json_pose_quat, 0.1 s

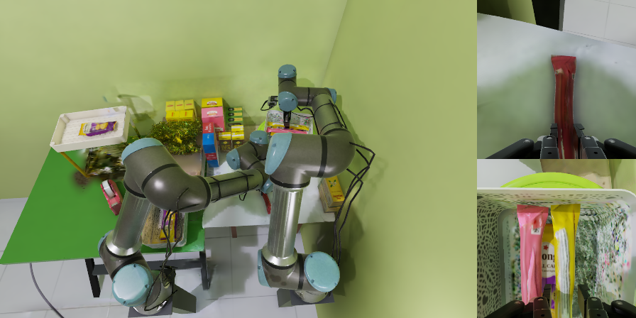R 702 -325 151, -3 -14 -99, 97 -23 0, 33. L 395 -176 25, -33 -8 -94, -24 97 1, 20. Camera -135 -48 1098, 56 -1 -83, -6 -100 -2
{"right": {"position": [0.702, -0.325, 0.151], "rotation": [0.044, 0.783, 0.618, -0.055], "gripper": 0.033}, "left": {"position": [0.395, -0.176, 0.025], "rotation": [0.171, 0.118, -0.978, 0.018], "gripper": 0.020}}

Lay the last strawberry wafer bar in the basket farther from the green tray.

{"right": {"position": [0.702, -0.325, 0.152], "rotation": [0.044, 0.783, 0.618, -0.056], "gripper": 0.034}, "left": {"position": [0.395, -0.176, 0.026], "gripper": 0.021}}
